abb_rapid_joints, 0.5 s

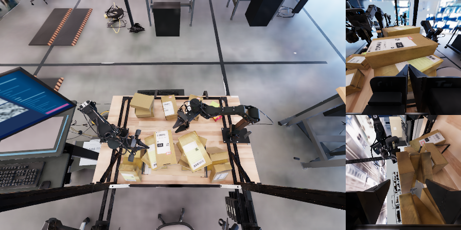R joints -11 91 63 14 -52 85, -44 -4 304, -65 75 -15, 3 -18 -98, 80. L joints -43 58 50 -18 -33 -14, -156 163 296, -13 -92 -37, -99 15 -2, 0. Camera -302 8 1051, 43 1 -90, 0 -100 -1
T_ROB_R: MoveAbsJ [-11.5,90.7,63.1,14.1,-51.8,85.3], vmax, fine, tool0;
T_ROB_R: g_MoveTo 79.8;
T_ROB_L: MoveAbsJ [-43.2,57.6,50.4,-18.3,-33.5,-13.6], vmax, fine, tool0;
T_ROB_L: g_MoveTo 0.0;

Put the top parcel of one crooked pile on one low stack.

T_ROB_R: MoveAbsJ [-8.6,92.5,66.6,13.2,-49.1,86.4], vmax, fine, tool0;
